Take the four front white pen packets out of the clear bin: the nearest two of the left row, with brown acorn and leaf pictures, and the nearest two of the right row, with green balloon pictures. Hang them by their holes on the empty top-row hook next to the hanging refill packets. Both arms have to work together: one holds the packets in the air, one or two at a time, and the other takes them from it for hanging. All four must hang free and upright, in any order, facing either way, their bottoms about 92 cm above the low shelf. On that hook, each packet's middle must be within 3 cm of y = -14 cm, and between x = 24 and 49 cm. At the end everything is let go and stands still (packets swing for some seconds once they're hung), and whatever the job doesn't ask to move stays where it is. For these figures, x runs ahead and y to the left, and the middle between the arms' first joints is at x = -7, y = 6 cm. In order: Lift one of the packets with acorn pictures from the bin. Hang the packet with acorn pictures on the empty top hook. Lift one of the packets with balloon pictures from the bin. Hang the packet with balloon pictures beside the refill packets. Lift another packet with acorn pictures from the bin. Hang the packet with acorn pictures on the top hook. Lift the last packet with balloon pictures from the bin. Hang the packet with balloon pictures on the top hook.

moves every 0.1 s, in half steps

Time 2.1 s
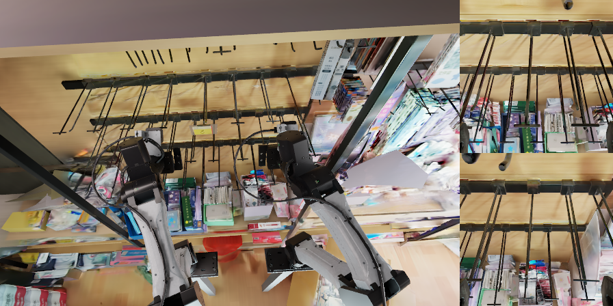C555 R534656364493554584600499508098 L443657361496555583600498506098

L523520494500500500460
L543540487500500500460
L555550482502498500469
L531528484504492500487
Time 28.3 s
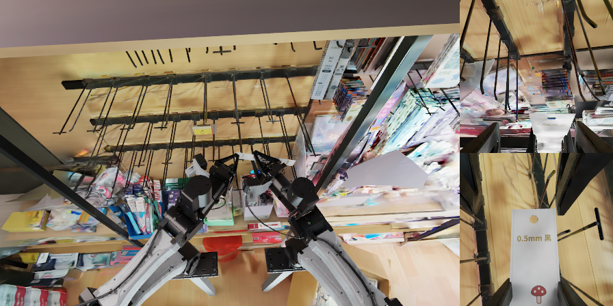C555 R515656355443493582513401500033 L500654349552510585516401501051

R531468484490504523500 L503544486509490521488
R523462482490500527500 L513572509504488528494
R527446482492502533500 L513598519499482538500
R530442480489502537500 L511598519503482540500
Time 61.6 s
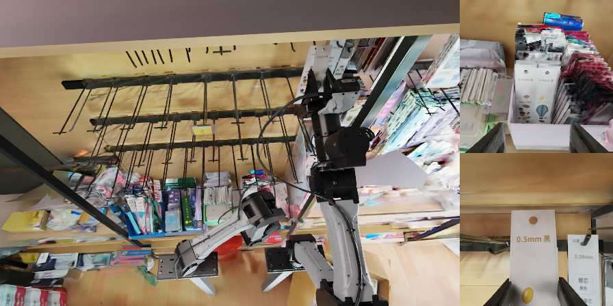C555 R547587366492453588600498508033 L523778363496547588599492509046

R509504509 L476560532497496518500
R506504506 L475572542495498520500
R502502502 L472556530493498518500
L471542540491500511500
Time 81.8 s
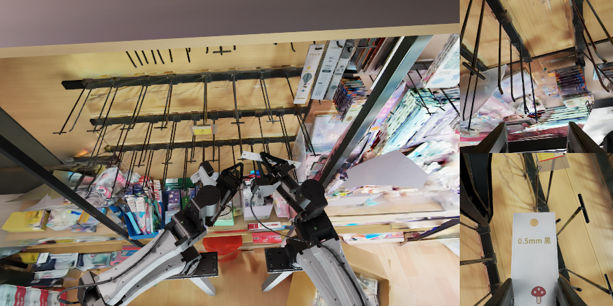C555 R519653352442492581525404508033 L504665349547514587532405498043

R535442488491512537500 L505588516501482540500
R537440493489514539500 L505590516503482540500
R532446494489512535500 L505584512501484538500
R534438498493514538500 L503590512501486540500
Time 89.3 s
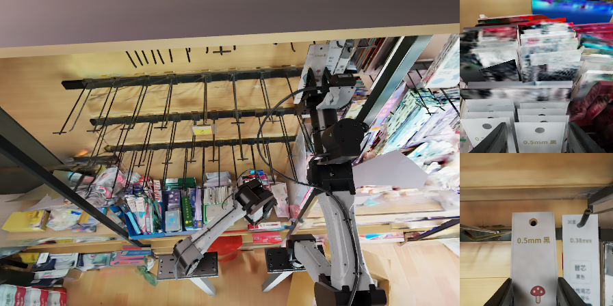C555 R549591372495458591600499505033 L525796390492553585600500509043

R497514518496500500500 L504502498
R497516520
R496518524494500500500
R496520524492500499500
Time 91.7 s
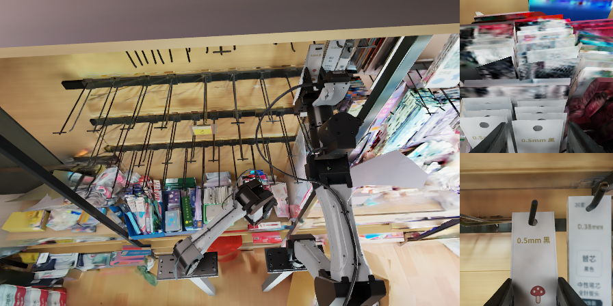C555 R548594377495462592600499505033 L526796389493553584600500508043

R500504502
hold
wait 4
R500502500500500500514 L500500500500498500485
R500502500500500500512 L500500500500498500485
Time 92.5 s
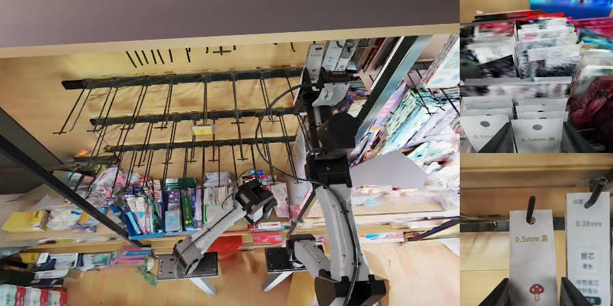C555 R548595377496462592600500505038 L525796389493554584600500508036

R498500498500498500507 L500498502502500498493
R494494496
R494494496
R494494496
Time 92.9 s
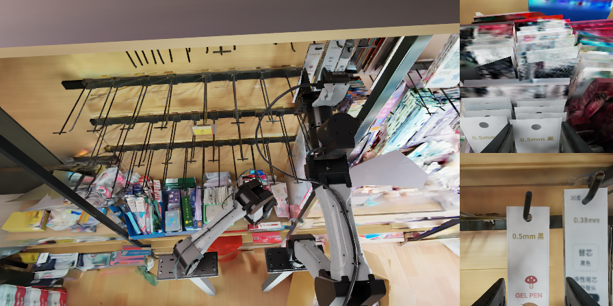C555 R549595378497463593600500504045 L526796389493553584600500508033

R496502468 L499488488504500500506
R498510438 L500476478508500501500
R500508440 L496478476506498502500
R495514435503496492523 L502464470510498503500
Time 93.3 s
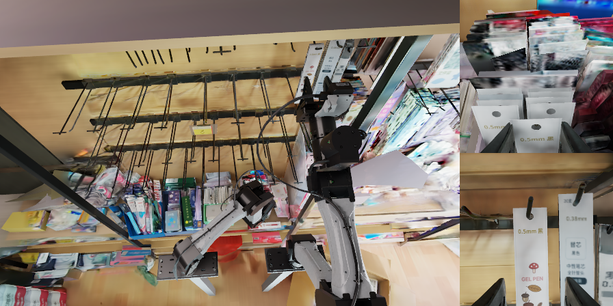C555 R549596370496462592600500504045 L524796387492552585600500509033

R490534443497496486523 L509450463514498501500
R483554459494498475511 L510438445518498501500
R480548470496498470500 L513432435522496504500
R481536487496498474500 L510442451518494503500
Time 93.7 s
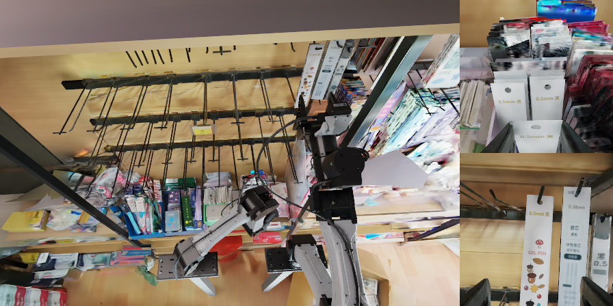C555 R548602361492463592599491505067 L525790377492544589600501508033

R478538494496496472500 L509434455516494499500
R476540492496496470500 L509422455518494497500
R479534490498496472500 L513426463516494495500
R479530490500496472500 L516414475513496493500
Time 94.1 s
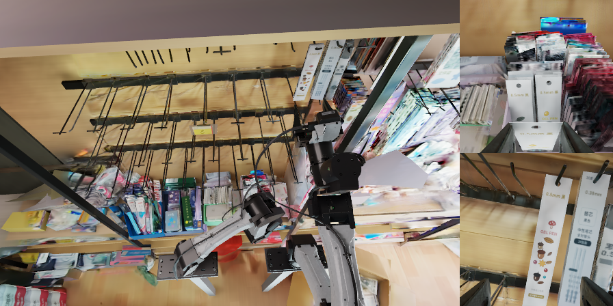C555 R546607360487466593598479505067 L525783370490538592599503510033

R477532490500494472500 L513404483509496493500
R477534490498494472500 L513394487506498494500
R477532488500494472500 L517390489507498492500
R477534488500494472500 L513390489505500492500
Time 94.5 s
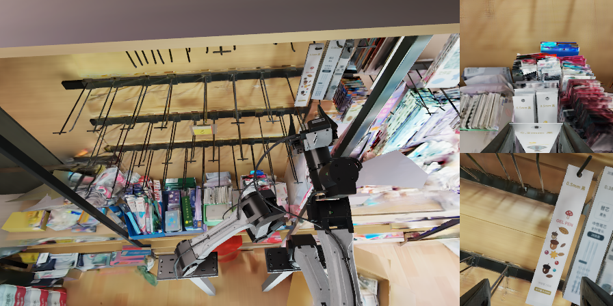C555 R543612359482468593594467507067 L525769368489537592599503510033

R477536490500494472500 L509394491505498492500
R477534490500494472500 L507396486503500488500
R475534490502494472500 L505396482499502484500
R475534490502494472500 L504396478495504482500
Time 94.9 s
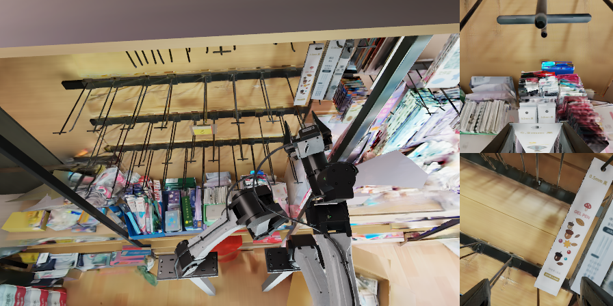C555 R541618358477471593589456509067 L525754366490538592599502511033

R480526493502494478500 L507420482497504482500
R483522491501494480500 L505424482498506476500
R481526491502494478500 L495426480496506478500
R479532488502494476500 L490412477494506473500
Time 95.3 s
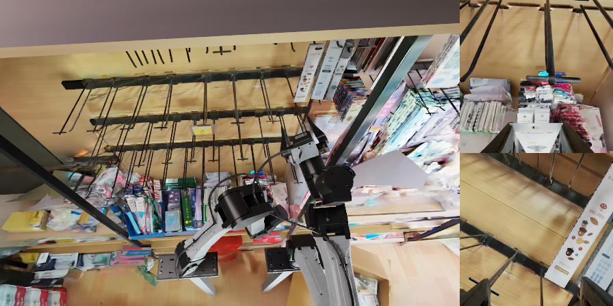C555 R539620357473472592585449509067 L523744364493540591599495510033

R482526493501496480500 L501426484498504476500
R483526491501494480500 L497428486498504472500
R481528491504494478500 L485432483496504472500
R479532488504494476500 L479418482498504468500
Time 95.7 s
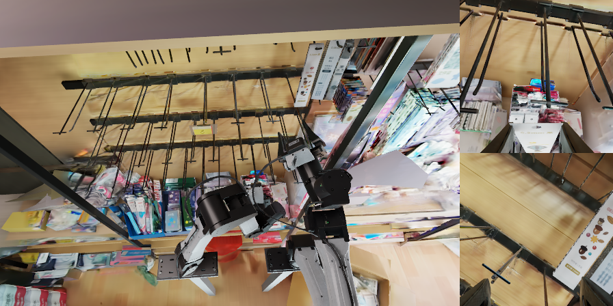C555 R537625356469474591579440510067 L522730361500541591598481508033

R482526493501494480500 L491432487500504472500
R483524491504494478500 L487436487500504472500
R481530491504494476500 L479436486498504472500
R479534488504492474500 L475422486498504466500
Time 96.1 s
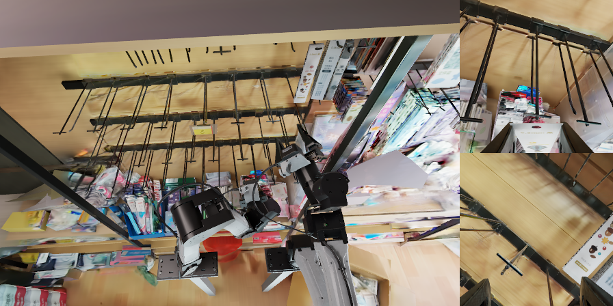C555 R535629355465476590573432511067 L520718359508539592594466507033

R477536488504492472500 L477412490501504460500
R477538486506492472500 L477418488503504458500
R479534488506492474500 L479434488501504464500
R477536488506492472500 L479438488501506464500
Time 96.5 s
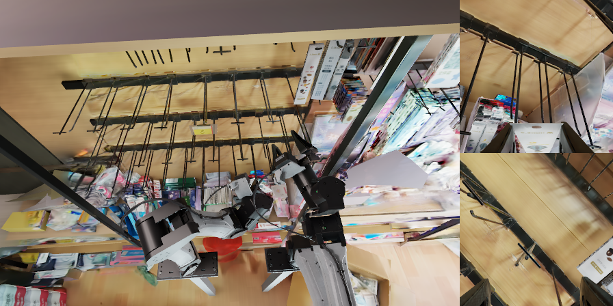C555 R532634354460479589564424511067 L516704358516534593585447505033

R475536486508490471500 L477432488501508462500
R477532488508490474500 L481442491500508466500
R477534488508490473500 L485440489501510464500
R477536486508490473500 L483442487499512464500
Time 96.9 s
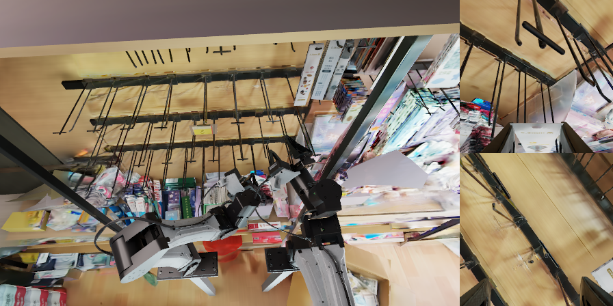C555 R530639353454482587554416510067 L513692358523528593573432502033

R479530486508490474500 L485450489498510468500
R477532486510490475500 L487442489497512464500
R475536486510490473500 L487440487495514464500
R479532486508490476500 L493440489499514464500
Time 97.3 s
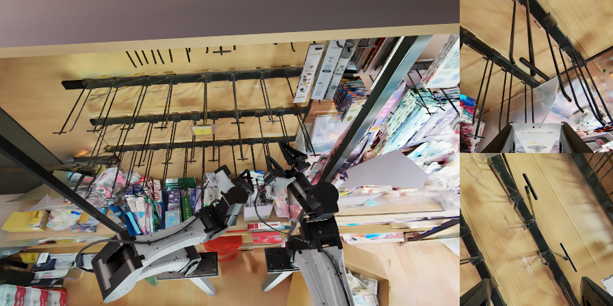C555 R527644352450484585544411509067 L509685356528526592564423502033

R481530487510490475500 L497422490501516458500
R479536486512490473500 L497414490497518456500
R481534489510490477500 L499420490499516460500
R481532489510490477500 L503414488499518458500
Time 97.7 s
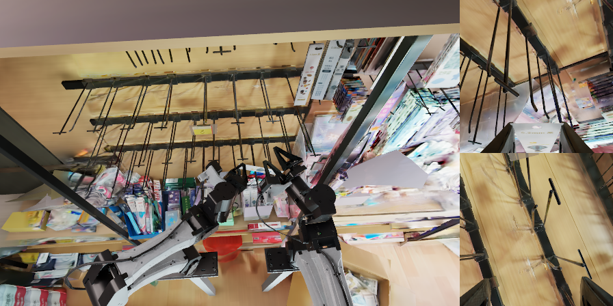C555 R525649350445487582532406507067 L505673356536519591546411501033

R479528486512490477500 L501426486497518462500
R479528486512490477500 L499424486499518462500
R485520489509492483500 L505436486500516470500
R487518489507494486500 L505446488500516476500
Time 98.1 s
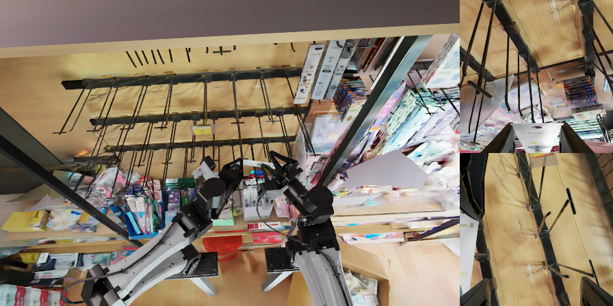C555 R523653349441488580524403503067 L504666355542515590533406500033

R487518489507492488500 L505452488498514478500
R489518491505494488500 L501450488500514478500
R490518493505494488500 L503450488502512478500
R490512493505494490500 L503456488501512482500
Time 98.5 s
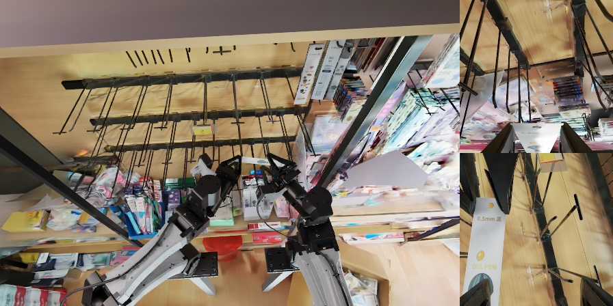C555 R522655349439489579519402501067 L503661355546513588524403502033

R489514491505494490500 L503460488501512484500
R491512491505494492500 L501460488501510484500
R490514493503494492500 L501458488501510484500
R492512493503494492500 L501460488501510486500
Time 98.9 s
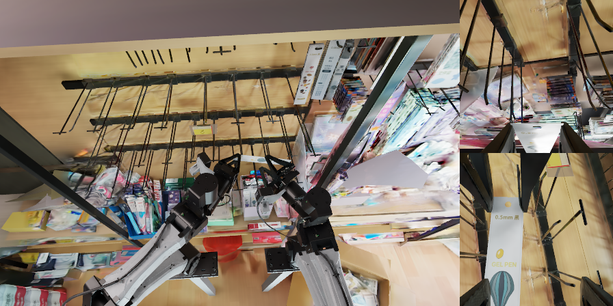C555 R521656348438490578515401499067 L503659355548512587519402503033

R492510495502496494500 L503466488503508488500
R494510496 L505472488503508492500
R496508496 L505476490502508494500
R496506496 L505476490504508494500
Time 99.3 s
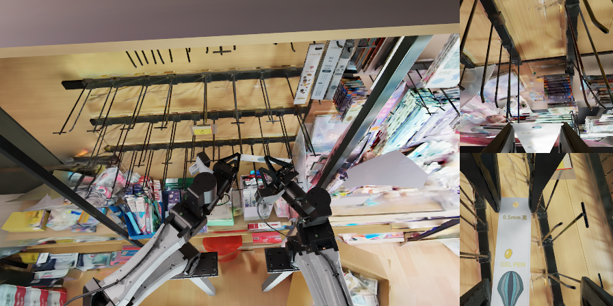C555 R521656348437490577514401499067 L503657355549512586518402503033

R496506496 L503474490504506494500
R496506498 L503480492504504494500
R496504498 L500486496
R498502498 L500496498
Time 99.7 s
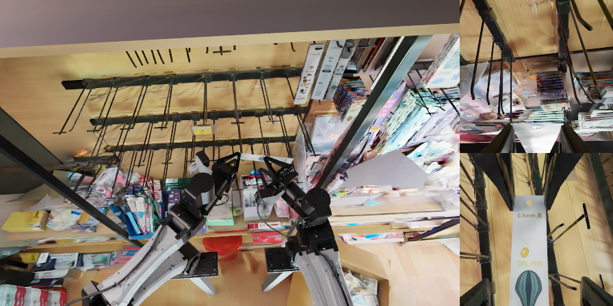C555 R521657348437491577513401499067 L503654353552508585515401501033

hold
hold
hold
hold
R489500513
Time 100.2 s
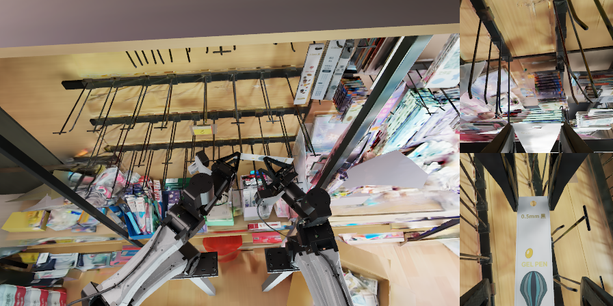C555 R520657347436491576513401499067 L503654353552508585514401500033

R478498522498502500500
R476500530496504500500
R492500529496510500500
R500492528498512500500
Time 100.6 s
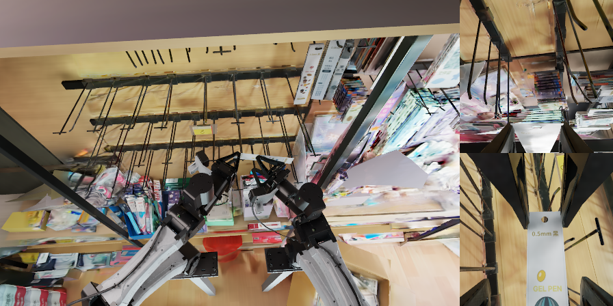C555 R515659349433493574512401502067 L503654353552507585514401500033

R500486524502512500500
R496484524502510500500
R496480522502508500500
R496478522502508502500
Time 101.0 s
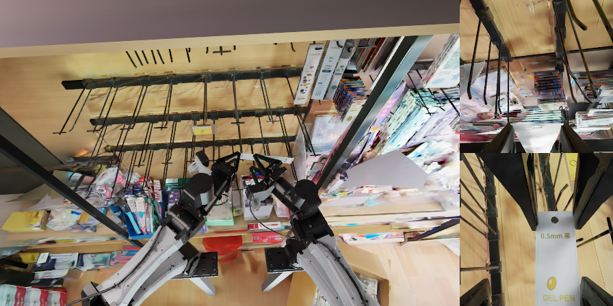C555 R514660352434496575511401504067 L503654353552507585514401500033

R494472522504508502500
R497472518504508502500
R501472514504508502500
R503472510506506502500
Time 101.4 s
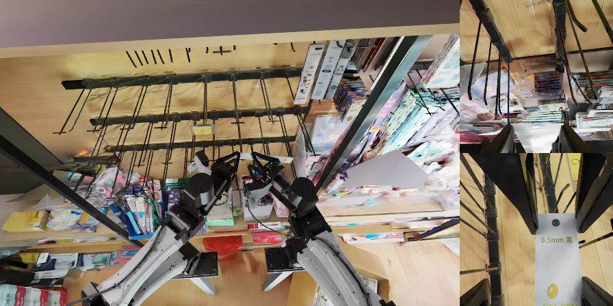C555 R512660353435496576511401504067 L502654353551507585514401500033

R505472510506506502500
R505474508506506502500
R505472508504506502500
R504474506504504502500
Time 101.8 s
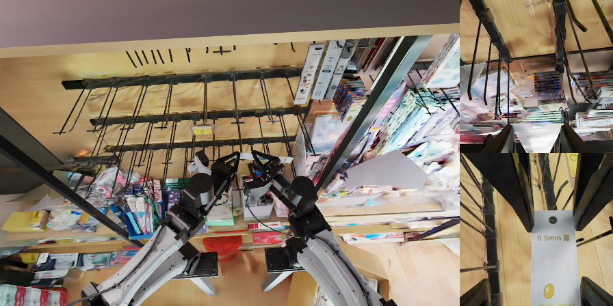C555 R513659354436495577511401503067 L502654353551507585514401500033

R502478502
R502490500
R500494500
hold
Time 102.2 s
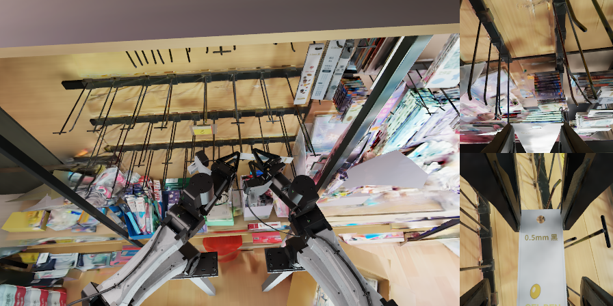C555 R513657355437494577512401502067 L502654353551507585514401500033

hold
hold
hold
hold
R500498500500500500483
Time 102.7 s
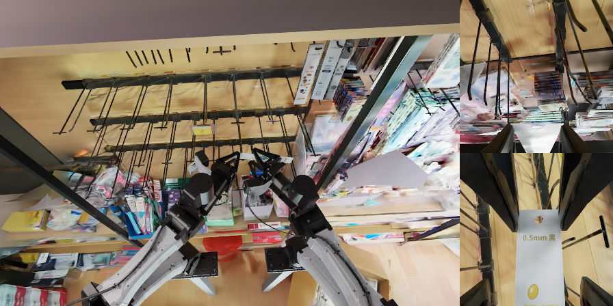C555 R513657355437494577512401502063 L502654353551507585514401500033

R500496500500500500483
R500496498500500500469
R500500500500500500477
R500502500500500500489
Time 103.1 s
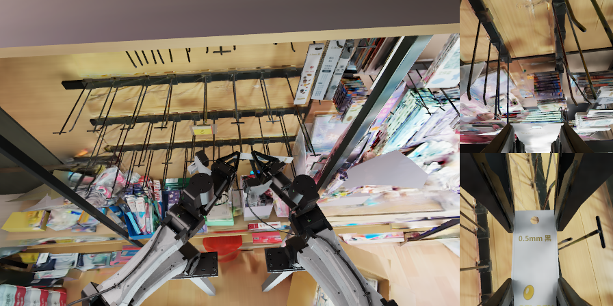C555 R513656355437494577512401501033 L502654353551507585514401500033

R500504500500500500495
R500504500500500500495
hold
R500504500500500500506 L500502500498500502522
L502502500500500502522
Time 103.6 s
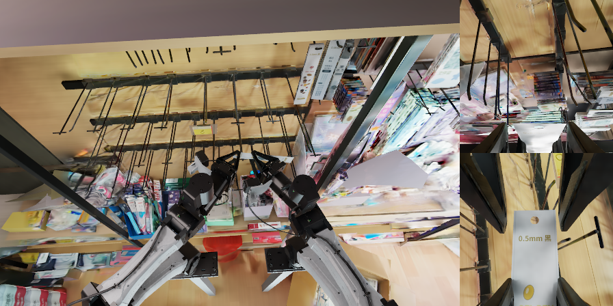C555 R513655355437493577512401501033 L502654353551507585514401500048

R500506500 L502502500500500502512
R500506500
R500506500
R500506500
R508504497 L486498477
R518502495 L471496454
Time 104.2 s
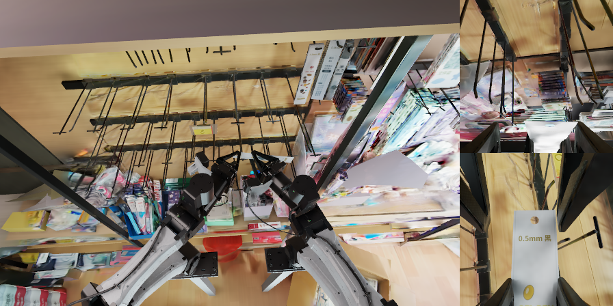C555 R513655355437493577512401501033 L502655352552510585516401502054

R529486488491504513500 L466490445
R535470482486508527500 L465484451
R534452476483510539500 L478492474
R540434477485514545500 L489496491
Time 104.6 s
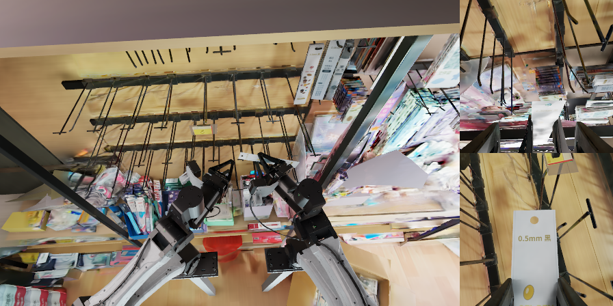C555 R518654352441493580522403508033 L497653344552508585515401500054

R545422485486516551500 L494498498
R547420491486518553500 L496498498
R548420501486518553500 L496498498
R549416510486518555500 L496498500
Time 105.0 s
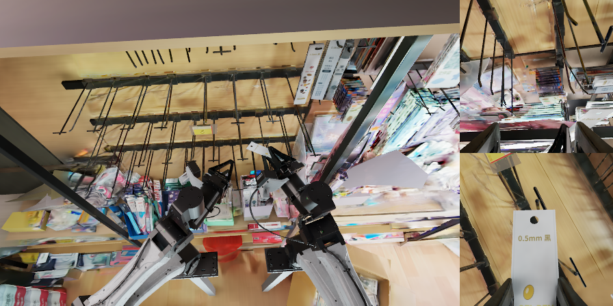C555 R524642351450485585545412511033 L497653344552508585515401500054

R549412518488516555500 L496498500
R546414525488514555500
R544414527490510555500
R544410525492510558500
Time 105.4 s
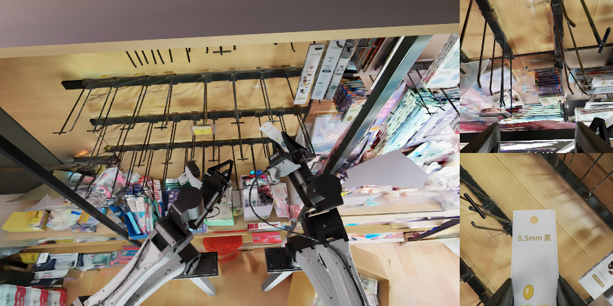C555 R530630355461477589567427511033 L497653344551507585515401500054

R542408523496508558500
R543410521498506558500
R533438514497506542500
R533438514497504542500
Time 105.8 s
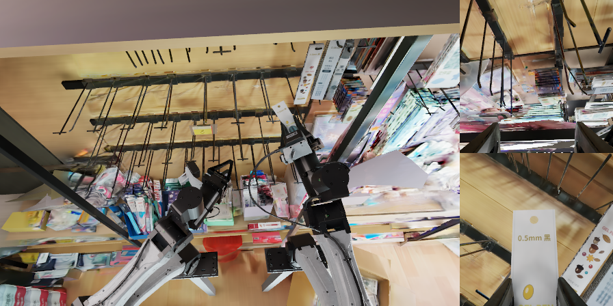C555 R535618358470470591583445510033 L497653344551507585515401500054

R537426517501504544500
R533436514501504536500
R533436514501504540500
R537428515503504544500
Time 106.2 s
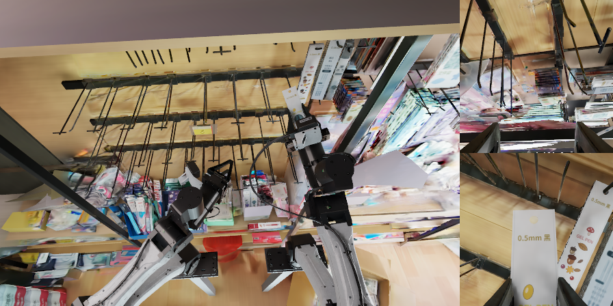C555 R539609361477466591592461509033 L497653344551507585515401500054

R533434512505504536500
R535436513505504536500
R533440512505502536500
R533434510505502536500
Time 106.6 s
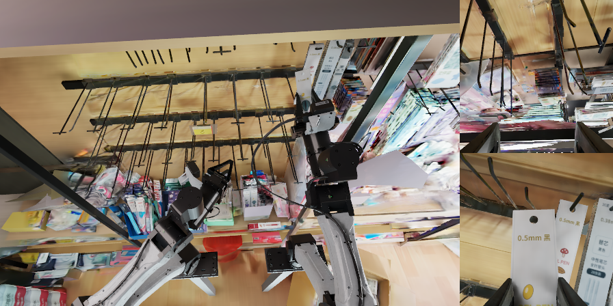C555 R542600364484460590597477507033 L497653344551507585515401500054

R526454506504502526500
R524458502504502522500
R524462502507502521500
R524458502507502521500
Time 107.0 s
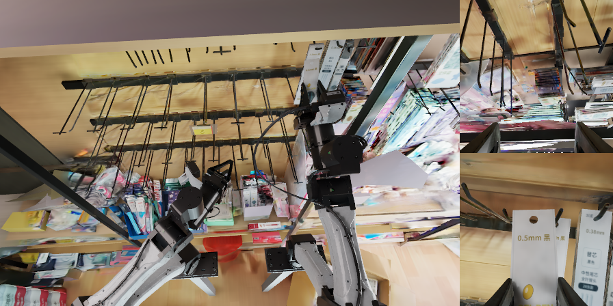C555 R545595366488457590599487507033 L497653344551507585515401500054

R522464502505502518500
R520466501505502516500
R518468499505504514500
R518468499505504512500
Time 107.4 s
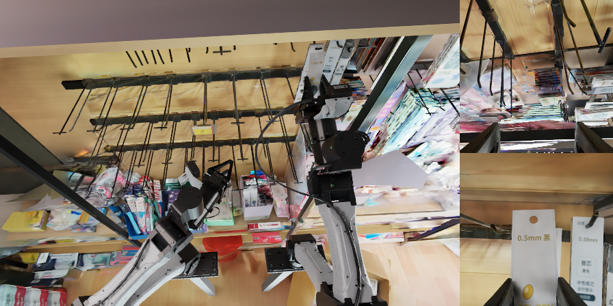C555 R546592367491456589600494507033 L497653344551507585515401500054

R518468499505504512500
R516472497505502510500
R514478495505502508500
R513482493504502506500
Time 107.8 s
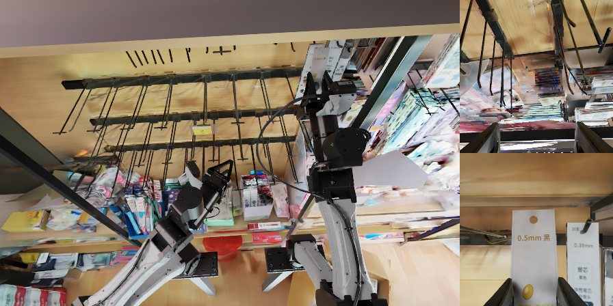C555 R547590367492455589600498507033 L497653344551507585515401500054

R511482493504502504500
R511484493
R510484495
R506488496
